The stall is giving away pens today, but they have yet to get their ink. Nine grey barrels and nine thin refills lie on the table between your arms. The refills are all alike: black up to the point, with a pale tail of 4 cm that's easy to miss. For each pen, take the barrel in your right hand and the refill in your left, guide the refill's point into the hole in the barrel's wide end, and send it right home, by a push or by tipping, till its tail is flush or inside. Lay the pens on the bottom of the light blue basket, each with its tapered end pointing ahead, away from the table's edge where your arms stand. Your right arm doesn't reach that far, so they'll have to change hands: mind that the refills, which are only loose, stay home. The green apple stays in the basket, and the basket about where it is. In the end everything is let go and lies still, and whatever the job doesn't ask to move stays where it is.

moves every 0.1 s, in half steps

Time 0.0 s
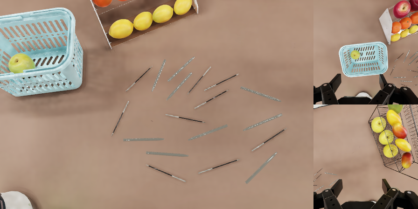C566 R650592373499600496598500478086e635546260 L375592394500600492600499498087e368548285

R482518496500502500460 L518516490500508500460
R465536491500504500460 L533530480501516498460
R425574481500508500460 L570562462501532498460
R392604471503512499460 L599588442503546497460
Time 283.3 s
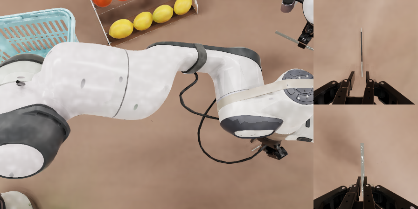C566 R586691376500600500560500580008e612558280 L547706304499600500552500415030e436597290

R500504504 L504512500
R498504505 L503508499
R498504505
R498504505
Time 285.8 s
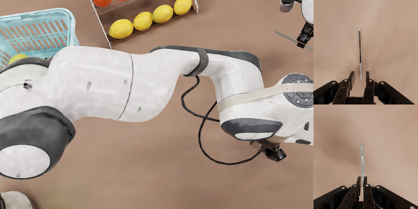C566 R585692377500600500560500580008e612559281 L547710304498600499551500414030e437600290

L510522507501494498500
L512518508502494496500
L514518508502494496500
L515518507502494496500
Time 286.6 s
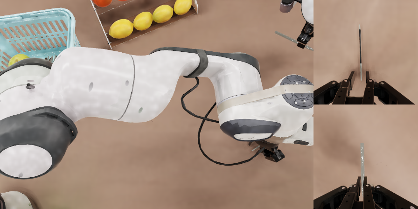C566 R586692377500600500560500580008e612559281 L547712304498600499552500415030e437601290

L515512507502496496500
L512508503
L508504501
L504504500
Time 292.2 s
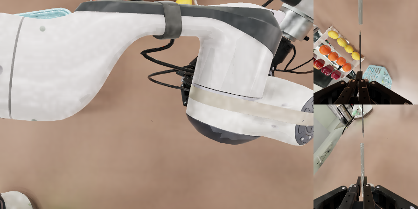C566 R535683333448564444467545583008e614564288 L495651334451564559462545419002e418566280

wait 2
R488492503
R478482505
R478482505
R480486506
R486492507
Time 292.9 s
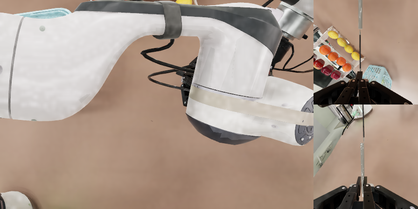C566 R533681332448565445468545583008e614563287 L495651334451564559462545419002e418566280

R490498507
R492500507
R492500507
R492500507
R493500506
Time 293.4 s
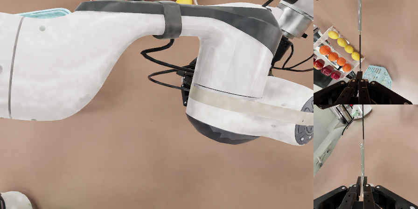C566 R533681333448565445468545583007e614563287 L495652334451565559462545419002e418566280

R494502504
R495504502
R496506500
R496506500
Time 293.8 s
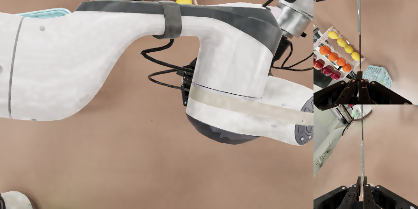C566 R532681333448565445468545583007e614563287 L495652334451565559462545419002e418566280

R497504501
hold
hold
hold
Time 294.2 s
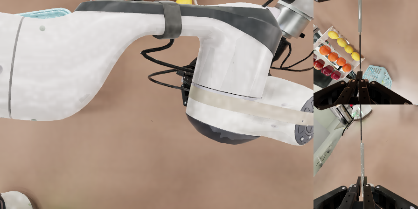C566 R532682333448565444467545583007e613564288 L495652334451565559462545419002e418566280

hold
hold
hold
R502500496
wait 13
R502498501
R504496502
R504496502
R504498502
hold
hold
hold
hold
hold
hold
hold
hold
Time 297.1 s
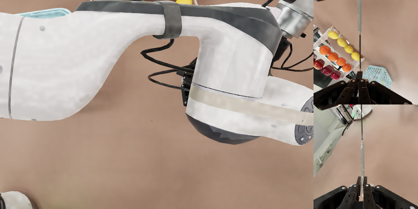C566 R532681333448564444468545583007e614563288 L495652334451565559462545419002e418566280

hold
hold
R498502499
R497502497
R497502497
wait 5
R493498501
R490494502
R492494503
R494496504
R494496504
R494496504
R494496504
R494496504
R494496504
R494496504
R494496504
R495496502
R495496502
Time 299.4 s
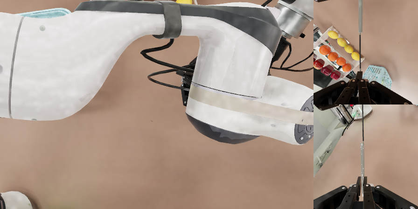C566 R531681333448565445467545583007e614563287 L495652335451564559462545419002e418566280

R499500502
R504506502
R505506502 L503502497
R505506502 L503502497
R505506502 L503502497
R505506502 L503502497
R505506502 L503502497
R505506502 L503502497
R504506500 L503502497
R504506500
R503504499
R503504499
R503504499 L497498503
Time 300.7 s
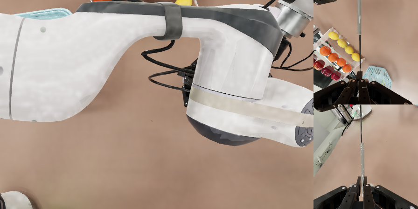C566 R532681333448565445468545583007e613563287 L496652334452565559462545419002e419566280

R503504499 L497498503
R503504499 L497498503
R503504499 L497498503
L497496503
L497496503
L497496503
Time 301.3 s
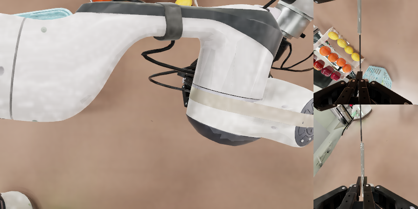C566 R532682333448565445468545583007e613564288 L495652334452565559462545419002e419566280

L497496503
L497496503
L497496501
L497496501
L498496499
L498496499
L498496499
hold
hold
hold
R500502500
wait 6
R495496502
R490492502
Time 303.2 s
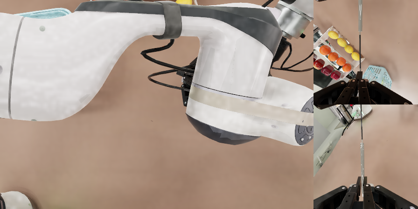C566 R532682333448565444467545583007e613564288 L495652334451565559462545419002e418566280

R490492502
R493494501
R495496498
R496498498
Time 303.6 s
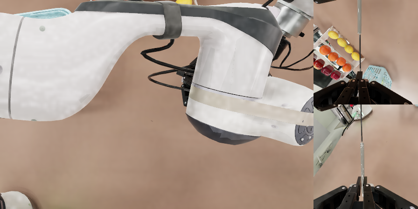C566 R531681334448565445467545583007e613564288 L495652334451565559462545419002e418566280

R496498498
hold
hold
hold
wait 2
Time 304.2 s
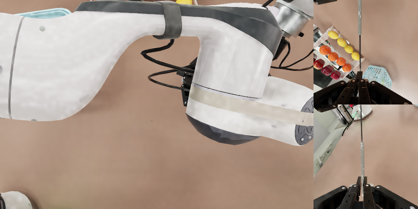C566 R531681334448565444467545583007e613564288 L495652334451565559462545419002e418566280

hold
R496496500
R491490500503498499492
R484484502
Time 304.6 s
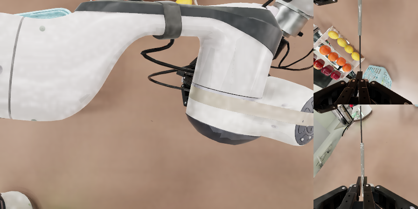C566 R530680334448565444467545583007e613564288 L495652334451565559462545419002e418566280

R477478503503498497492
R473472501
R471470500
R471468500
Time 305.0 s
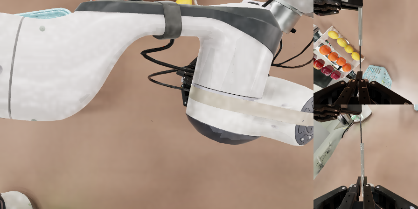C566 R525677334448565445467545583007e612564287 L495652334451564559462545419002e418566280

R471466500
R471466500
R473468501
R476470500 L500502500500500500524
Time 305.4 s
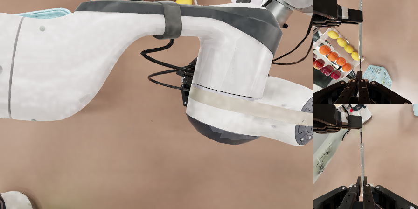C566 R519672334448565445467545583007e610564287 L495652334451564559462545419003e418566280

R478472501 L502502501500500500523
R476470500 L502502501500500500522
R472466498 L502502501500500500512
R470464499
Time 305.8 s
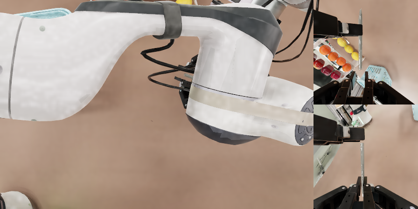C566 R514668334448565445467545583007e609564286 L495652334451564559462545419026e418566280

R468462499
R471466500
R476470500
R487480501
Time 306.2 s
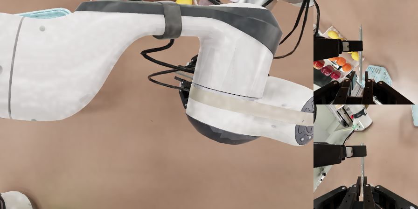C566 R509663334448565445467545583007e608564285 L495652334451564559462545419025e418566280

R493486501
R501494503
R505498502
R508500501
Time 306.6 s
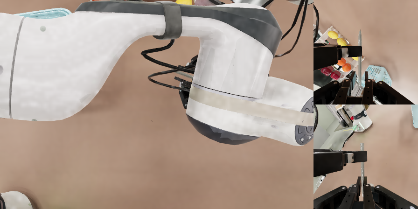C566 R507661334448565445467545583007e608564285 L495652334451564559462545419025e418566280

R508502501
R508502501
R508502501
R506502501
R504500500
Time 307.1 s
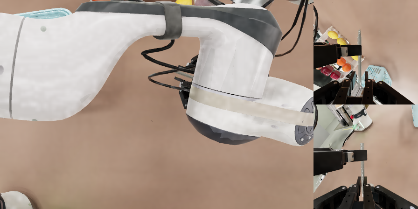C566 R508662334449566445467544583007e608564285 L495652334451564559462545419025e418566280

hold
hold
hold
L500498500500500500475
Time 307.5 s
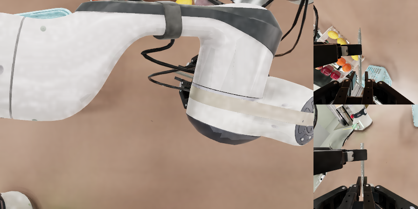C566 R508662334449566445467544583007e608564285 L495652334451565559462545419024e418566280

L500498500500500500475
L500500500500500500478
R500496500 L500498500500500500488
L498498499500500500490
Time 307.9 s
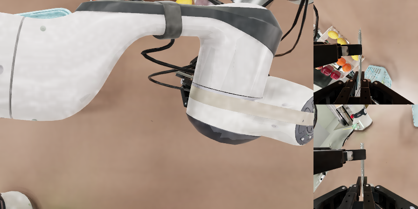C566 R508662334449566445467544583007e608564285 L495652334451565559462545419010e418566280

L498498499500500500490
R498496499500500500521 L498498499500500500490
R498496499500500500521
R520494509500500500520 L478486501
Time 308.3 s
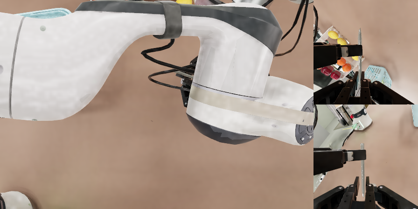C566 R508661334449566445467544584021e608563285 L495652334451565559462545419010e418565280

R542492519500500500511 L460474502501498498490
R577482528505506485500 L410462510498486486490
R605472534511514470500 L361454516496474474490
R622460527522526451500 L318470528495450454490
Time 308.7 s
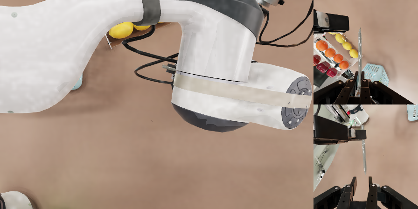C566 R518659340453572449474545586029e611561282 L487648337451568554472546416010e411560279

R628448512531534437500 L293486536494432440490
R631444502538544430500 L279506538495418438490
R627444496546548428500 L276518534494408440490
R627450496550552433500 L279526527498404446490
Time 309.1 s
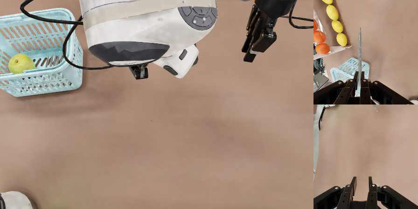C566 R537649343476592470507532594029e616551267 L458647346455584530520543412010e391548273

R627454496552552438500 L290530523500400452490
R609466497546546453500 L298530520505398460490
R589476497541538464500 L305530519507398466490
R554492496526524481500 L311530520510396474490
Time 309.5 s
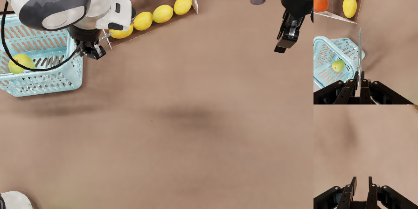C566 R553642344498600495534505594029e622545252 L428651353461592509567535435010e379544266

R528504497515512491500 L316530522512396479490
R508512497507504499500 L323528523514400484490
R500516500 L329528524514404489490
R497516503 L341524522513420491490
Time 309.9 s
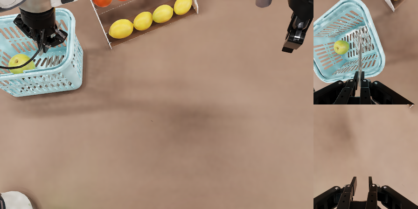C566 R556641343501600498537501593029e623544248 L403654359464593496590533471010e373543265

R495514502 L352520521510436493490
R496510500 L366516519507458494490
R496506498 L378514517507474494490
L399546514506486496490
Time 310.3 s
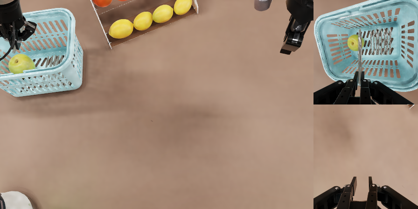C566 R556643343500600500537500593029e623544248 L378656364468594489595532498010e370543266

L415578512505494498490
L446618504
L472646498
L491662496
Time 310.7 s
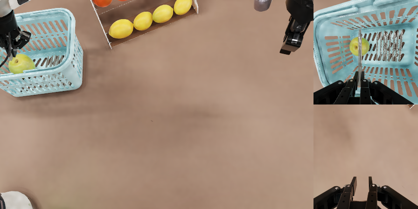C566 R556643343500600500537500593029e623544248 L370671366469595490595531500010e370545272

L498668495
L500664496
L497660497
L496632498
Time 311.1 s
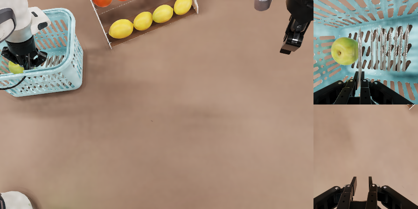C566 R556643343500600500537500593029e623544248 L370694365469594490595531498010e372549287

L496608498
L496578500
L496558505
L497534507
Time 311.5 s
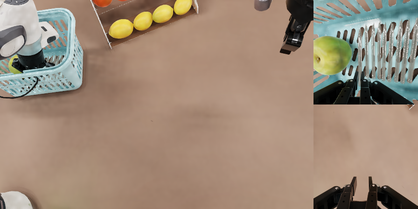C566 R556643343500600500537500593029e623544248 L370706364469594489595531498010e373554296

L499518508
L499508506
L499504506
hold
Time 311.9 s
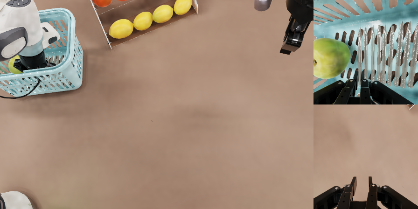C566 R556643343500600500537500593029e623544248 L370708365469595490595531499010e373555298

hold
L499502497
L500502496
L502502495
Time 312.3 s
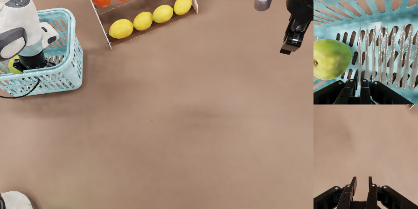C566 R556643343500600500537500593029e623544248 L369708366469595491595531500010e373555298

L502500495
L502500495
L502500495
L502500496
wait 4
L500496500500500500514
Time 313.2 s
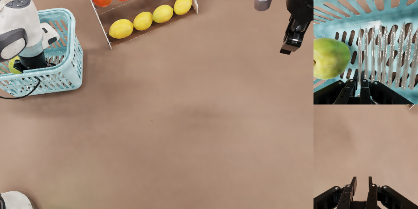C566 R556643343500600500537500593029e623544248 L370708365469595491595531500010e373555298

L500496500500500500506
L501496498500500500506
L501496498
L500472500
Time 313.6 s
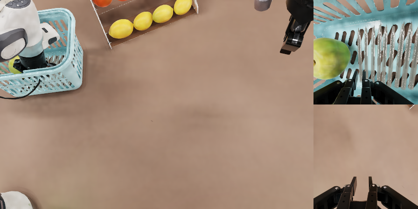C566 R556643343500600500537500593029e623544248 L370708365469595491595531500016e373555297

L500448500
L499396497
L497352492
L499314487
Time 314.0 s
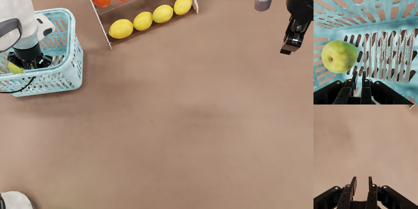C566 R556643343500600500537500593029e623544248 L370697367468595492595532502016e372551290

L500294485
L508288482498502490500
L519292482498504484500
L540306485502504466500
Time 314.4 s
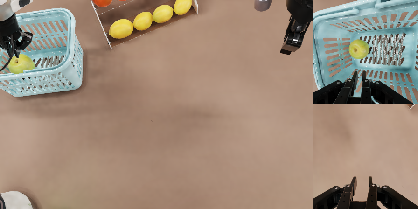C566 R556643343500600500537500593029e623544248 L370670367470595494595531503016e369544271

L560320490507504451500
L563360491509504447500
L554392492507504451500
L538438489502504466500
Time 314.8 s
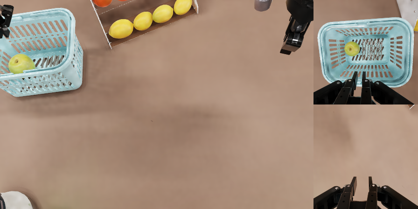C566 R556643343500600500537500593029e623544248 L377647367491600501599509505016e366542254

L528472491497506479500
L522494490494506489500
L521502492493506490500
L519502491493506492500
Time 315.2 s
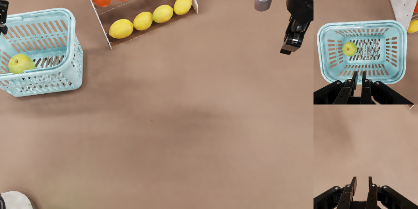C566 R556643343500600500537500593029e623544248 L378643367497600502600503505016e366543251

L519502491493506492500
L515500496494504493500
L509500500495504496500
L505498504
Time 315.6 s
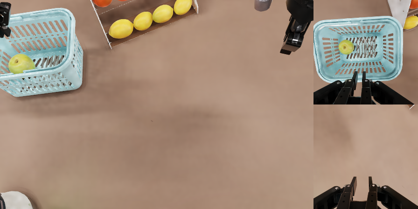C566 R556643343500600500537500593029e623544248 L380644365500600500600500503016e365543251

L502498505
L501496507
L500498504
hold
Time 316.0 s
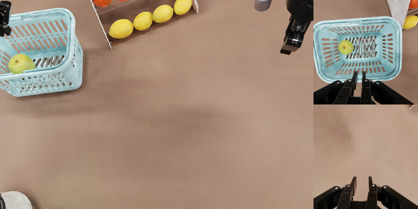C566 R556643343500600500537500593029e623544248 L380643366500600499600500502016e365543252

hold
hold
hold
hold
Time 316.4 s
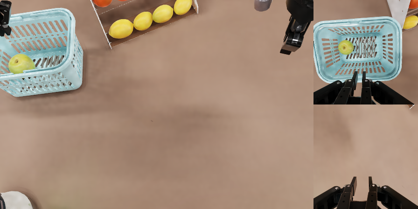C566 R556643343500600500537500593029e623544248 L380643366500600499600500502016e365543252

hold
hold
hold
hold
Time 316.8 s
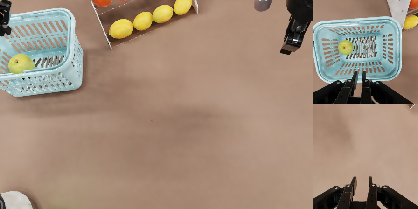C566 R556643343500600500537500593029e623544248 L380643366500600499600500502016e365543252

hold
hold
hold
hold
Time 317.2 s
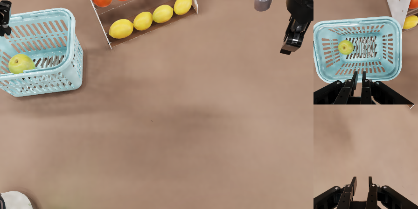C566 R556643343500600500537500593029e623544248 L380643366500600499600500502016e365543252

done
